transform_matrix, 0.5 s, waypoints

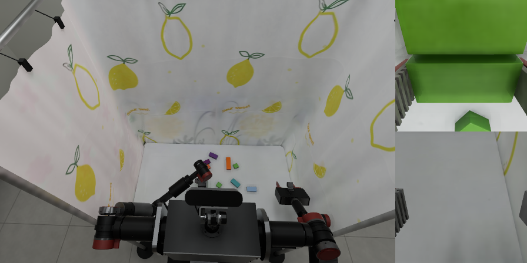R 309 -415 153, 77 -2 -63, -2 -100 1, 70. L 337 22 33, 0 -12 -99, 100 1 -1, 57. Camera -142 24 1337, 56 4 -83, 4 -100 -2
right matrix: 0.635 -0.018 0.772 0.309 -0.001 -1.000 -0.023 -0.415 0.773 0.014 -0.635 0.153; gripper: 0.070
left matrix: -0.013 1.000 -0.005 0.337 0.992 0.012 -0.125 0.022 -0.125 -0.006 -0.992 0.033; gripper: 0.057

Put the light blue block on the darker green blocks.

right matrix: 0.634 -0.019 0.773 0.309 -0.002 -1.000 -0.023 -0.414 0.773 0.013 -0.634 0.153
left matrix: -0.016 1.000 -0.002 0.338 0.992 0.016 -0.122 0.024 -0.122 -0.004 -0.993 0.031; gripper: 0.069
